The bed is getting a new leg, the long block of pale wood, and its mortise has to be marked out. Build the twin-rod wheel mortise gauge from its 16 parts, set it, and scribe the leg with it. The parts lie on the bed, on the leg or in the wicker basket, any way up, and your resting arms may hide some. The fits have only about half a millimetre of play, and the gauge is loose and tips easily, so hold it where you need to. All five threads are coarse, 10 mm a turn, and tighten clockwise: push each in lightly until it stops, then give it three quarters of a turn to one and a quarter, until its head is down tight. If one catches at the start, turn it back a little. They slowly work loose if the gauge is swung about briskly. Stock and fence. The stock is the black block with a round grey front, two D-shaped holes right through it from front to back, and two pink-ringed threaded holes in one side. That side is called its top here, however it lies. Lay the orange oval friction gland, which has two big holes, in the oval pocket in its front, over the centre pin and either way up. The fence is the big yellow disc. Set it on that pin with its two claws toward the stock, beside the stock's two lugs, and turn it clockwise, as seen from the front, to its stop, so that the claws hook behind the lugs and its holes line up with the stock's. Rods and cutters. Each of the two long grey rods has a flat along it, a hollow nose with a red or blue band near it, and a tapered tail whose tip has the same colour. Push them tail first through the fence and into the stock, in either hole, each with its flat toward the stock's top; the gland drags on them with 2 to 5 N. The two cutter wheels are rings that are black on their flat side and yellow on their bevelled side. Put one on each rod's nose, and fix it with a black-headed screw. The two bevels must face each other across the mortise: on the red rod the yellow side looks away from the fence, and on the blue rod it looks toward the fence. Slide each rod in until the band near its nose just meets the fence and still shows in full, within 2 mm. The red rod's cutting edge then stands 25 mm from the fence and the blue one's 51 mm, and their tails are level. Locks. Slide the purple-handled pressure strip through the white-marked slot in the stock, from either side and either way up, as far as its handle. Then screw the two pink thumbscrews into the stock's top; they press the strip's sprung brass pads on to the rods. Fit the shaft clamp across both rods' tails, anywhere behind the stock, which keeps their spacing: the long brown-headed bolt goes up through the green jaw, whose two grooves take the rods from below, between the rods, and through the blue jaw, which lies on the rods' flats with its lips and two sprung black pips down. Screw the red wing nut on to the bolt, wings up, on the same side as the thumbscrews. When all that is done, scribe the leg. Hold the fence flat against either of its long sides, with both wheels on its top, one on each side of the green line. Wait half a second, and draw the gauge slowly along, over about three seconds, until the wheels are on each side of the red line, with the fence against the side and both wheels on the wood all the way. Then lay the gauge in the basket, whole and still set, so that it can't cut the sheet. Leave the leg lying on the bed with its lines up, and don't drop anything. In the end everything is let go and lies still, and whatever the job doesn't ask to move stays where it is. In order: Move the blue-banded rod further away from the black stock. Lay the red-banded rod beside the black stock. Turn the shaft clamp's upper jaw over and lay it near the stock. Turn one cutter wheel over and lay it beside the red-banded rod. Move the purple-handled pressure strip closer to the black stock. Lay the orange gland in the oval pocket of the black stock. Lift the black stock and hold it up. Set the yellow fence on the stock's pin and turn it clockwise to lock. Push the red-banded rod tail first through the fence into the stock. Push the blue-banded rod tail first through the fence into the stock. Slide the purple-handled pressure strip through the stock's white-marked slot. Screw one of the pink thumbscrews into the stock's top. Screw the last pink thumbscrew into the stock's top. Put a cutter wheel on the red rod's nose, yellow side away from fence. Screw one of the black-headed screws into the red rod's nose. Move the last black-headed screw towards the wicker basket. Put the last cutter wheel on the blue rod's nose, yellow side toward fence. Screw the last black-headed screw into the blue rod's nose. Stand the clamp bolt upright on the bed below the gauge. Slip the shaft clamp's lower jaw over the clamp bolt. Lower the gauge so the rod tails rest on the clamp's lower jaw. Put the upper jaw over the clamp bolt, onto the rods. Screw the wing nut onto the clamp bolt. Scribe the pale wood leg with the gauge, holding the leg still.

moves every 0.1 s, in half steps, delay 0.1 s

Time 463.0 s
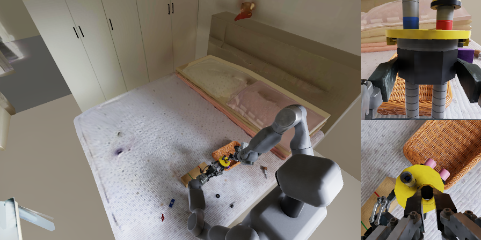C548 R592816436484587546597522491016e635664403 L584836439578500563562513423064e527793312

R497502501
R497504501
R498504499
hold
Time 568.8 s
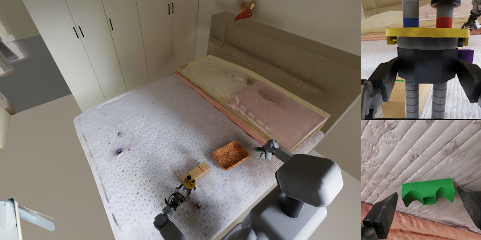C548 R686876496508586550401501515077e711777379 L514836393559497580580515442064e519796271

R496508502499500502465
R499500502500498500465
R502500501500500500474
R503502499500500500481
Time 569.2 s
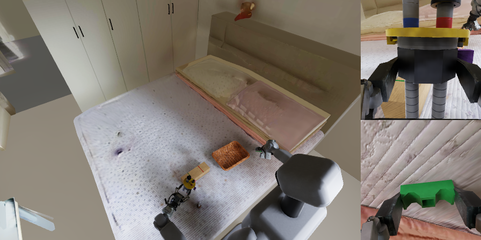C548 R685877497508587550401500515061e709780379 L514836393559497580580515442064e519795270

R503502499500500500481
R502502497500500500481
R501502498
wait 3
R501488498 L480480487
R501476498 L462460474
R499466502 L452452467
R493452503 L446444461
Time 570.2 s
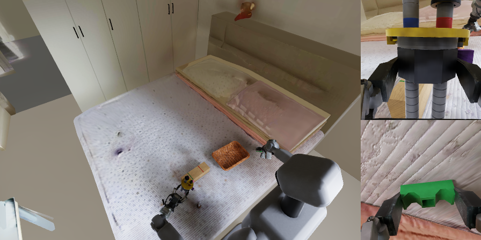C548 R686875496508587549401500515061e710779378 L509831390559497580580514442064e516793268

R491444499 L441434455
R479436492502492501490 L456456472
R469432482502488501490 L485482490
R471444482501488498490e542446505 L506498499
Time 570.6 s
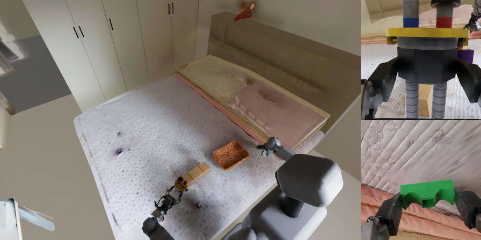C548 R684865494506587549401500513061e714775377 L499821383559498581580515442064e512789262

R465448480501486498490e543434511
R465446473502482497490 Le488488493
R456448468500484500490 Le488488493
R456450465500484500490e534430510
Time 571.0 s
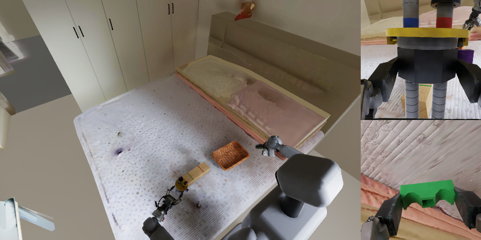C548 R677855489502587549400500503061e722764377 L500820383559497580580515442064e511788262

R452448467502482501490e534416517
R457452463502480497490
R452458460501480498490
R447456460500480500490e518432513
